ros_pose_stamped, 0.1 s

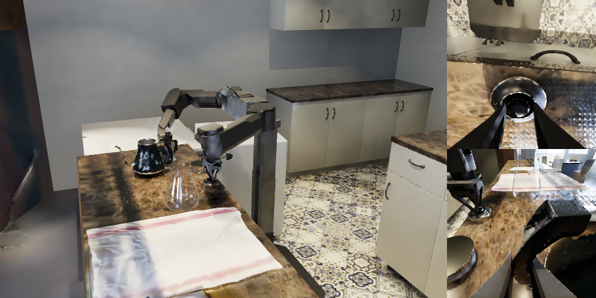R 492 -59 87, 2 97 -26, 100 -2 0, 19. L 342 158 38, -2 1 -100, -11 99 1, 35. Base. Camera 864 1815 811, -31 -89 -34, -94 33 0
right_pose: {position: {x: 0.4925, y: -0.0592, z: 0.0865}, orientation: {x: -0.568, y: -0.554, z: -0.434, w: 0.426}}
right_gripper: {position: 0.0189}
left_pose: {position: {x: 0.3424, y: 0.1581, z: 0.0380}, orientation: {x: 0.053, y: -0.999, z: -0.004, w: 0.012}}
left_gripper: {position: 0.0345}
base: {forward: 0.0000, left: 0.0000, turn_left: 0.000}

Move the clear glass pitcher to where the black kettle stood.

right_pose: {position: {x: 0.4923, y: -0.0591, z: 0.0865}, orientation: {x: -0.568, y: -0.554, z: -0.435, w: 0.426}}
right_gripper: {position: 0.0000}
left_pose: {position: {x: 0.3506, y: 0.1634, z: 0.0733}, orientation: {x: 0.038, y: -0.999, z: -0.011, w: 0.013}}
